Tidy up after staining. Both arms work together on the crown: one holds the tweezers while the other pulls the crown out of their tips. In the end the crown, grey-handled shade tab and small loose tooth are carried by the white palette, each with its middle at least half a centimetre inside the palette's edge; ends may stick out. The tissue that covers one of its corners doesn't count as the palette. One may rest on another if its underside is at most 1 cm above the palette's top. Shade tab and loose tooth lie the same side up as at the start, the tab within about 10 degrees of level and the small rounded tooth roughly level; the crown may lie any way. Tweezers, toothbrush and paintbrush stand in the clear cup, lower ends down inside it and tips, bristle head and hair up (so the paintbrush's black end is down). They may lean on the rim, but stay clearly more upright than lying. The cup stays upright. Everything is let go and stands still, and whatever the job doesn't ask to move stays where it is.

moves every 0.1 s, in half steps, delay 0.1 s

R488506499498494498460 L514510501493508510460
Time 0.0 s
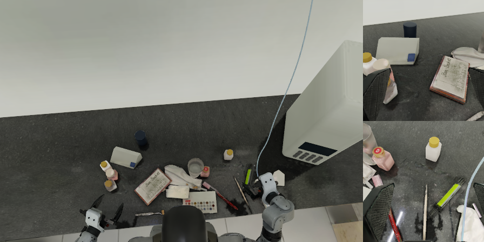C561 R572725312466560572592503540083e577722250 L437726291536524590593493465083e453733227

R476512496496490494460 L526522502484516521460
R462518495493482491460 L538530501480522529460
R454520495493478487465 L542530503480524531473e476468468
R450524494491476487477 L542530503480526531486e472462466
R448524494491476487492e510484497 L544528503480528531500
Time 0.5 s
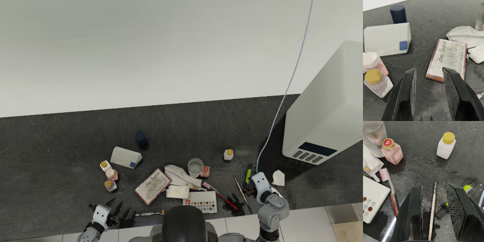C561 R565728311461565566587502550018e577722250 L442732291541542581589503454025e450730224

R448524492491476487500e514482501 L544528505482526529500
R445524490491474487500 L540530503480524531500
R446524492491476489500 L538532501480522531500
R448522494493476487500 L538534499478522530500e457464507
R448524494491476487500 L536534499478522530500e453460517
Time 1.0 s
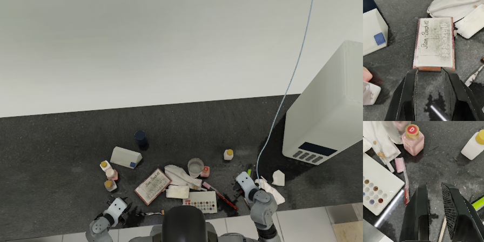C561 R555733309457572554578498563014e579719251 L451737292544561566577513437023e443724222

R448524492491476487500 L538534499478522528500
R450524492491476487500 L538532501480520527500
R450526492491476487500 L534532500480520529500
R450526492491476487500 L541532493476522526500
R451528490491476487500 L543532491476520524500
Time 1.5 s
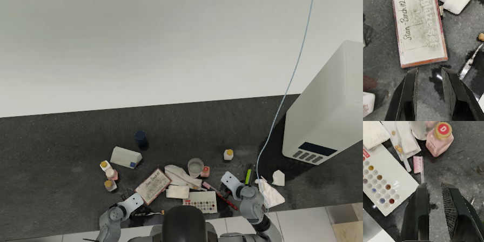C561 R543739308455580540563497578014e579718259 L458745292535583544557519420023e429708232

R455528491491476487500 L539530489478518522500
R456530493491476487500 L531534482474518524500
R458534497489478487500 L526542468468518528500e510502617
R462536499489478487500 L521550455464516531500
R464540501489478487500 L512558441457516535500
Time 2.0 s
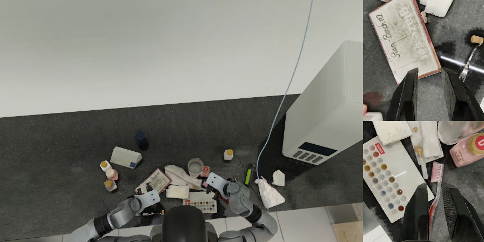C561 R533745307456586526547498588014e576717268 L468748294525592531537520409023e425697257

R468540504491478487500 L500548444461520539500
R478528504495484492500 L489530461472512530500
R483524507497488492500e494488522 L499526462476510520500
R483520511498488494500e494486522 L502518474483508519500
R481520507496486496500 L509512481487510517500e531464548
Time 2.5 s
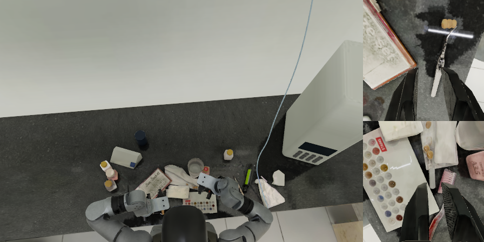C561 R528752307461591516536499593014e573716274 L470755286508599511523509403023e432701275

R487518507498490496500 L505510484487506515500
R489512509500492498500 L503512482487504513500
R487506511500492498500 L503512484489504509500
R489502511502494498500 L503510486491504509500
R491502511502494498500 L505508488491504507500e534462527
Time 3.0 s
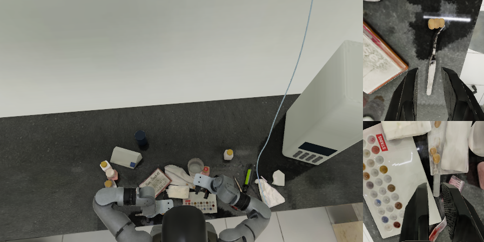C561 R525757307464593508529503596014e572715278 L471757283497600502514503401023e439692285

R491502511 L506504494493504508500
R491500513504496500500 L505508492493504508500
R491498513504496500500 L504504498495502508500e539466521
R493494514506496500500 Le527470512
R495492512506498500500
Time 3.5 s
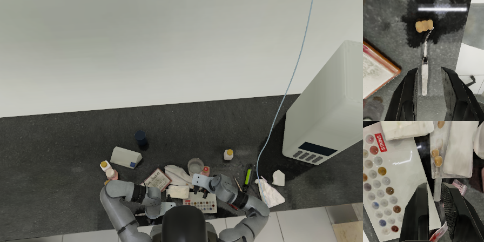C561 R524759307465593505526504596014e571715279 L472758281491600498509499400023e446686290

R495492512506498500500
R495492512 L504498506
R495490512 L504498506
R497492510 L504498506
R498496506 L502498504
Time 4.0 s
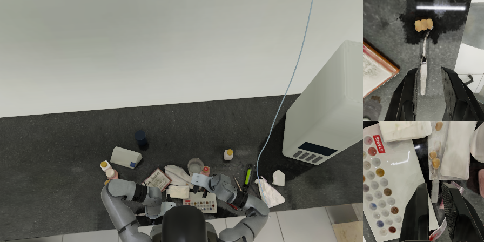C561 R524758308465593507525503597014e571715279 L472758280491599497511498401023e448685291

R498496504
R500498504
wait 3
R502512502500504500500 L508512505
R502526504500506500500 L515526509
R502530502 L515534509
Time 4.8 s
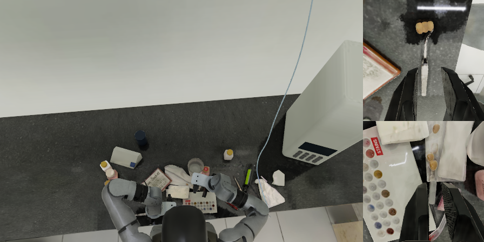C561 R524758309464593507525502597014e570715280 L473758281491600497510498401023e448685291

R502528500 L509532511
R502526498 L504526506
R500526496 L500524504
R500520494 L500518504
R500514494 L500512504
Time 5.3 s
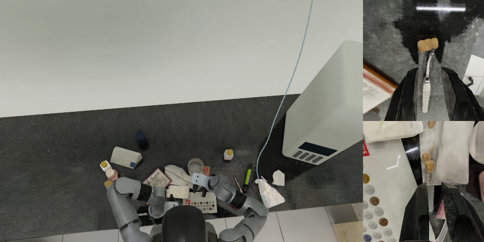C561 R524764310464593509528501596014e570717278 L475765281491599496511497401023e451690293

R500508494498500500495 L500506502502502500491
R500508494498500500495 L500502500502502500491
R501506492 L500502500500502500495
R500506494
R500504494
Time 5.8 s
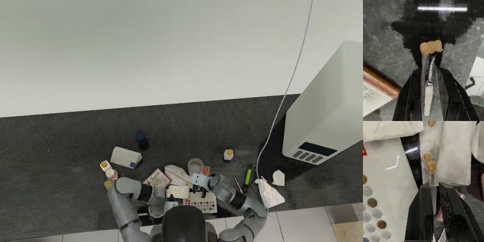C561 R524764310464593509528501596009e570718278 L475766282490600497511498401014e451691293

R500504494
R500504494498500500491 L500502500500500498486
R500504494498500500491 L500502500500500500486
R500502496498500500493 L500502506
R500502496498500500493 L500502504
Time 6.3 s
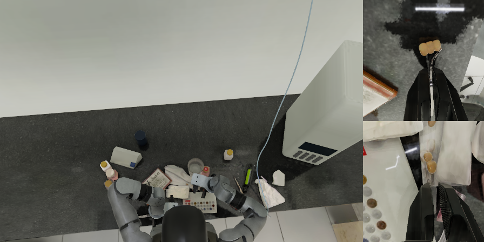C561 R524765310464593510528501596008e570718277 L475766281491599495510496401002e451691293

R502502496498500500493 L500502504
R500502496 L500502504
R498494496 L500488504
R494484496 L500474504
R494464498 L500462500
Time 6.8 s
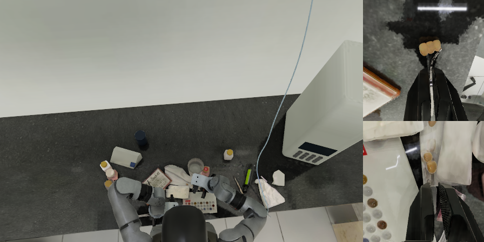C561 R524765309465593509528501596008e570718278 L475765282490600498510499401002e451690293

R494444504 L500460494
R495454508 L501474492
R499474510 L501488492
R497486510 L501498490
R497488512 L501500492
